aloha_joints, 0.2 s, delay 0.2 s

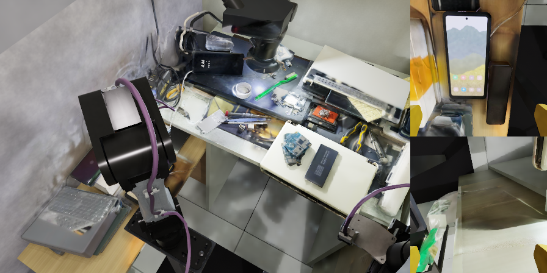R joints -33 54 47 -76 -4 -112, 127 -234 285, 14 0 -99, 97 -18 14, 93. L joints 52 88 37 -36 4 51, 145 333 150, 9 -1 -100, 1 -100 1, 92. Camera -118 2 868, 48 27 -83, 49 -87 0
[0.909, 1.535, 0.642, -0.633, 0.071, 0.894, 0.99, -0.573, 0.944, 0.823, -1.334, -0.076, -1.963, 1.00]

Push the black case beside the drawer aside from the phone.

[0.953, 1.765, 0.594, -0.332, 0.108, 0.976, 1.00, -0.573, 0.944, 0.823, -1.334, -0.076, -1.963, 1.00]
